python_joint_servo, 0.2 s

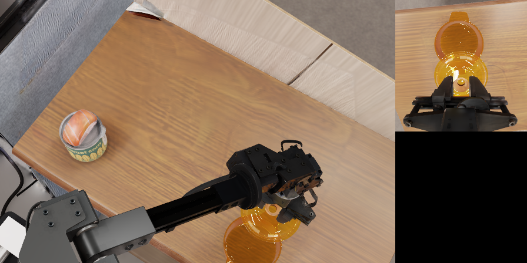R joints -26 12 10 1 68 -25, 303 -139 89, -2 1 -100, 3 100 1, 23. Camera 65 -177 845, 33 23 -92, 58 -81 0
arm.servo_j([-0.457, 0.215, 0.179, 0.025, 1.179, -0.440])
arm.gripper.move(0.023)

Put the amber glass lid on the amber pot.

arm.servo_j([-0.506, 0.092, 0.358, 0.008, 1.135, -0.433])
arm.gripper.move(0.000)
